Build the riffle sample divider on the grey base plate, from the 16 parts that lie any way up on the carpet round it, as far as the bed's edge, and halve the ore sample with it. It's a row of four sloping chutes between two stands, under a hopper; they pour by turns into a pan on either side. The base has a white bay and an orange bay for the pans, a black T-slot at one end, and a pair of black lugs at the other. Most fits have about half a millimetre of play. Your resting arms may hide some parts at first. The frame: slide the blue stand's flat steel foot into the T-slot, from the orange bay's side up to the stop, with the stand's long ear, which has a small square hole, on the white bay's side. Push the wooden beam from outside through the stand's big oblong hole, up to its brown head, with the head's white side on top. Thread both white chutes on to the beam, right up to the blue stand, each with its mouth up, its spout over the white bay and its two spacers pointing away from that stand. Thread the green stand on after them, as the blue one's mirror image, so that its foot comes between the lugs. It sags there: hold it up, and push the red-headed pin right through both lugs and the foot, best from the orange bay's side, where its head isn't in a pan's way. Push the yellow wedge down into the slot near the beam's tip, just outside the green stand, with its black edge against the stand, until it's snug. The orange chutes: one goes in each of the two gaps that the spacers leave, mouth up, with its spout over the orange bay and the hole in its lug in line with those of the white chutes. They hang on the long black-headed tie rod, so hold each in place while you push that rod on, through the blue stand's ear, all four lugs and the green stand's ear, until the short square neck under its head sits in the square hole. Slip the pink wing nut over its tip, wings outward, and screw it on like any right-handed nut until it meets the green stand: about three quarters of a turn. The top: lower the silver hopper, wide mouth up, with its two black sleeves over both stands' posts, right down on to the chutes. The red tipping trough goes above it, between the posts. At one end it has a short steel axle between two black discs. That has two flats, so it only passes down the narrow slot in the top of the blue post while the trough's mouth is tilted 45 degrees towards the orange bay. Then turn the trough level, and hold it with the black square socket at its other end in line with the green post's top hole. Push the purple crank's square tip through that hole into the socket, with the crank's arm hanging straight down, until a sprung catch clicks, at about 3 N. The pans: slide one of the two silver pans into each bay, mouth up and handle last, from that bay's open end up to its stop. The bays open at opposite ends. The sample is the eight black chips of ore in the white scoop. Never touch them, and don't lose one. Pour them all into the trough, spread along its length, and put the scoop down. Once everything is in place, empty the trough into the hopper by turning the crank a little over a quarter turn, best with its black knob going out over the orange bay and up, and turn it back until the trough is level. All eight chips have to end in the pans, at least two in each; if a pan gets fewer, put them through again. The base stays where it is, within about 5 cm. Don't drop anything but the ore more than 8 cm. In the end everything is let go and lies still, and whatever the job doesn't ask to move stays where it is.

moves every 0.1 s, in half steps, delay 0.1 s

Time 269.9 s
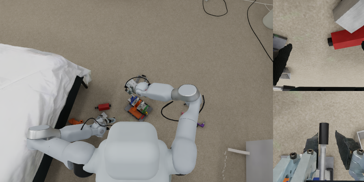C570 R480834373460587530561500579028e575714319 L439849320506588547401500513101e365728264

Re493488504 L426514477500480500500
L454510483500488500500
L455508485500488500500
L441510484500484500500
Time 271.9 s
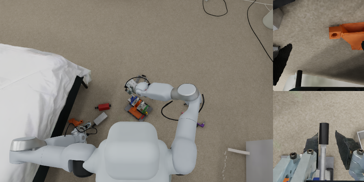C570 R480834373460587530561500579028e574713319 L384857305481587546408501461101e358714248

L459506489501492501500
L470504492501494501500
L473504492500494500500
L479502495
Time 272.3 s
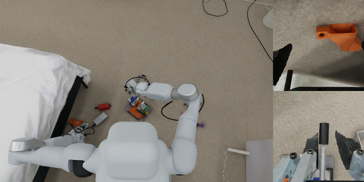C570 R480834373460587530561500579028e574713319 L377858303479587545410501456101e357713248

L479502495501496501500
L482502495
L485504495500496500500
L483502497e499502487
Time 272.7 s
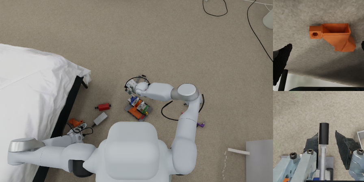C570 R480834373460587530561500579028e574713319 L374858302477587544411501454101e357713247

L487500498e499502487
L492502497
hold
hold
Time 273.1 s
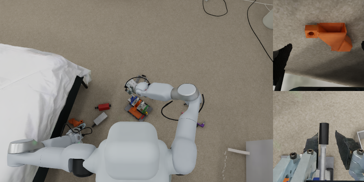C570 R480834373460587530561500579028e574713319 L372858302477586544412500453101e357714246

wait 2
L494524511
L488544522
L485534519
L481526518
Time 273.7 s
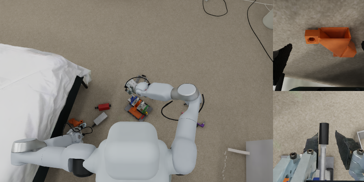C570 R480834373460587530561500579028e574713319 L372865305477587544412501453101e358718247

L485526517
L490526518
L491514511
L494510508
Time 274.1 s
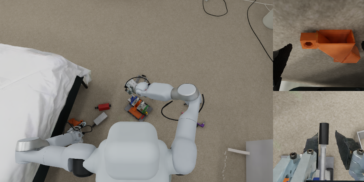C570 R480834373460587530561500579028e574713319 L370869307477587544412500453101e360722249

L494512508
L496514510
L493512510
L494508506
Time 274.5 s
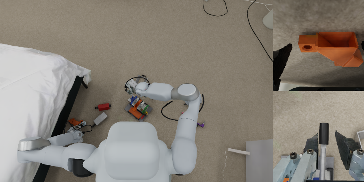C570 R480834373460587530561500579028e574713319 L369872308477587544412500453101e361724249

L496508507
L496510507
L496508507
L496504504
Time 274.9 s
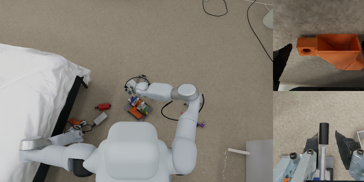C570 R480834373460587530561500579028e574713319 L368874309477587544412500453101e361726250

hold
hold
hold
hold
L500498503500498500469
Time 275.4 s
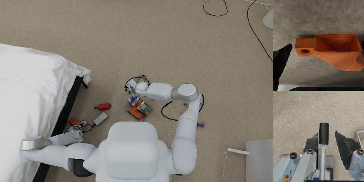C570 R480834373460587530561500579028e574713319 L368874310477587544412500453101e361726250

L500500503500498500469
L501500501500500500477
L501500499500500500488
L501500499500500500488
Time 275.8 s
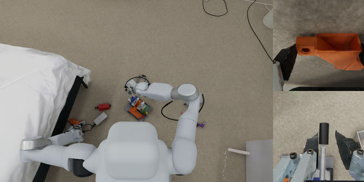C570 R480834373460587530561500579028e574713319 L368874310477586545412501453082e361725250

L501500499500500500488
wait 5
L499484499
L499466499
L499446501
L501434504
L506458506
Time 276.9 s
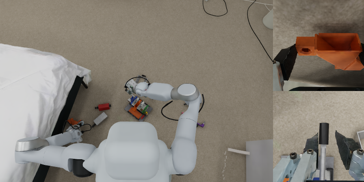C570 R480834373460587530561500579028e574713319 L368864309476587544412500452082e359720248

L506486506
L506498503
L500498503
hold
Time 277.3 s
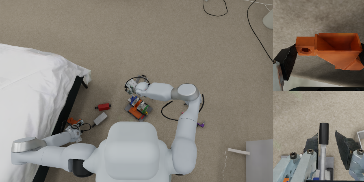C570 R480834373460587530561500579028e575713319 L368863310477587544412500453082e358716248

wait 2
R496488487493496510540 L525486506497498489490
R492476474488492519540 L552472511495496477490
R499472482491492520540 L560464520496496476490
R496472479488492519540 L563464517496496476490
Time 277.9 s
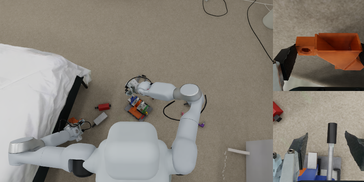C570 R478830369450584522557512582069e579712318 L376859311486590541414509450082e357712247

R492470474487492521532 L566464514498494474490
R496472482490492521519 L562466516496494476490
R496472482490492521507 L563466514496496476490
R498472480487492521500 L563462517498496474490
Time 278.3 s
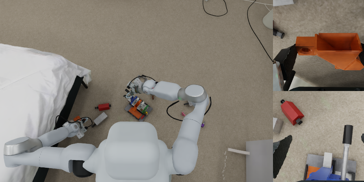C570 R476824363436576510547528583100e584711316 L389852313501593538419522446082e356707246

R498476480488494519500 L560464514496496476490
R498478480488494519500 L560464514496496476490
R498476474487492521500 L565464516496496473490
R499478482488492519500e515522486 L559466516496496476490
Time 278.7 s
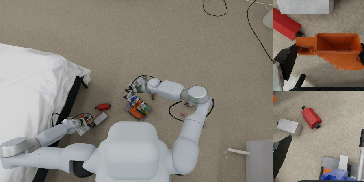C570 R474818357424565498536543583100e587713314 L401845315517592534426535443082e356704245

R499478482488494519500e512526486 L558466517496496476490
R496476479485494522500 L563464514498496474490
R498478480487494521500 L558464514498494477490
R499480482488494519500 L559464513496494476490
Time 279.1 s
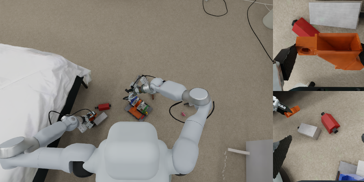C570 R473812351416552488523556580100e588716312 L413838318532589533435545439082e355703245

R496476476487492521500 L565462516495496474490
R496478479487492518500 L558466514496496476490
R495478480488492519500 L559466516496496476490
R493476479488492522500 L562466513495496474490
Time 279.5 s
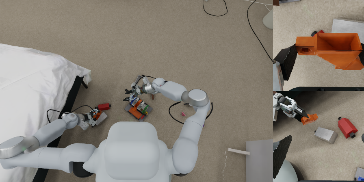C570 R471805346410537477508565575100e587720312 L426831320546583530447554435082e356704245

R496480479488494519500 L560466517496496476490
R496480479487494518500 L558466514496496476490
R495476477485492522500 L560464514496494473490
R493478479487492521500e483542491 L558468514496494476490
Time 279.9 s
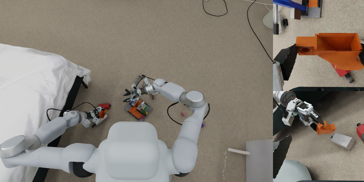C570 R470799340407520468492573568100e585725311 L439824322560574530460560431082e356706246

R497494491493498510500e493528490 L558468514496496476490e504526499
L558466514496496476490e504528499
R501502504 L551472510496494479490
R503502503 L532484505496496487490
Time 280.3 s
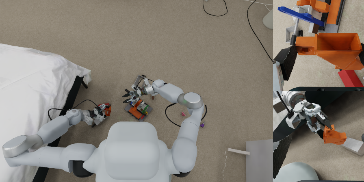C570 R470798338407515466488574566100e583729310 L450817325571564530472564428082e357710247

R503502503 L527486505497498489490
L530484505497498489490
L527484508497498489490
L522486506499498490490
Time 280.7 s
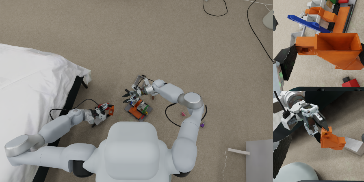C570 R470798339407515467488574566100e583729310 L456814326575559530479564427082e357712248

L517490506499498493490
L515492505499498493490
L514492503500498494490
L513492505500498494490
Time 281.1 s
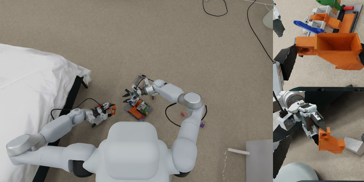C570 R470798339407515467488574566100e583729310 L459812327577556530482565426082e357714248

L514494503499500493490
L513494502497500494490
L504498502
hold
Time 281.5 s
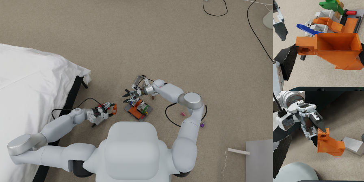C570 R470798339407515467488574566100e583729310 L461811327579553530485565425082e358715249

hold
hold
R494504494500500500460
R490508490500500500460
R488510484500498500460
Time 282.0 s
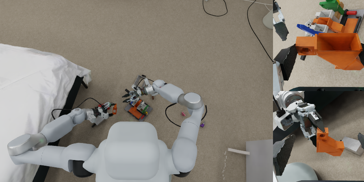C570 R470800339407515467489574566072e583729310 L461811327579553530485565425082e358715249

R488508481500498500469
R486508480500498500481
R488510478500498500491
R478516474
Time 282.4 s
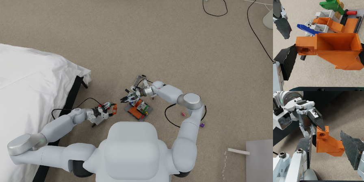C570 R467801336407515467489574566042e583731309 L461811327579553530485565425082e358715249

R468516469
R468514467
R474508475
R476506484
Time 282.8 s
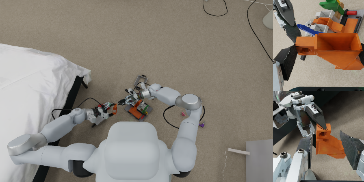C570 R462804332407516467489574566042e581733309 L461811327579553530485565425082e358715249

R478502485e493514496
R481502488e494514494
R486498491
R487500493
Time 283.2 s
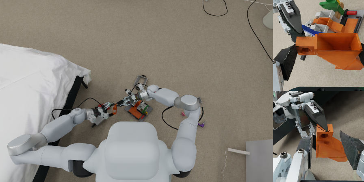C570 R459805331407516467489574566042e580735308 L461811327579553530485565425082e358715249

R483500491
R482500490
R487498493
R493498493
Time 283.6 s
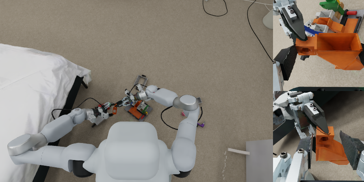C570 R457805330407516467489574566042e579735309 L461811327579553530485565425082e358715249

R496498496
R496498496
R497498497
hold
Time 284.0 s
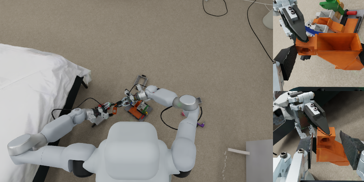C570 R456805329407516467489574566042e579735309 L461811327579553530485565425082e358715249

hold
R499500499500500500469
R500500500500500500469
R500500500500500500478
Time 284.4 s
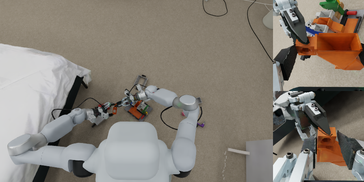C570 R456805329407515466488574566024e579735309 L461811327579553530485565425082e358715249

R501500501500500500488
R501500501500500500488
R500500500500500500488
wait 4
L500500500500500500518
L500500500500500500518
